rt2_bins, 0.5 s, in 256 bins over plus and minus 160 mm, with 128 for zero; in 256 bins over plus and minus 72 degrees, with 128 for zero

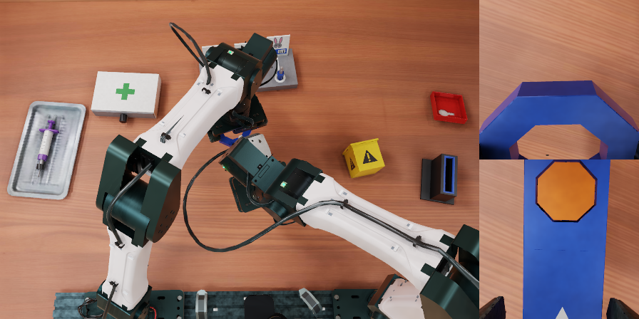R 235 6 100, 31 18 -93, 34 -94 -6, 60. L 354 47 97, 0 4 -100, 33 -94 -4, 72. Camera 22 29 897, 32 1 -95, -1 -100 -1

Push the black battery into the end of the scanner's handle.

0 112 105 157 130 128 127 94 137 136 129 128 127 134 95
